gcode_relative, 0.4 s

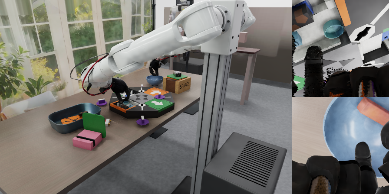R 568 -352 85, -22 13 -97, -83 50 26, 24, tips -7 -138 193, 4 -156 187, 0 -131 118, 8 -123 102, 20 -127 101. L 462 118 68, -23 -2 -97, 9 -100 0, 24, tips -29 144 189, -13 165 183, -19 132 96, -3 134 89, 8 132 78. Camera -325 938 550, 56 -73 -38, -79 -61 0

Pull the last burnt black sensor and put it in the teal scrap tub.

T1 G91 G1 X0.0 Y0.0 Z0.0 A0.0 B0.0 C0.0 S26.9
T2 G91 G1 X1.4 Y0.5 Z-18.1 A0.0 B0.0 C0.0 S26.2
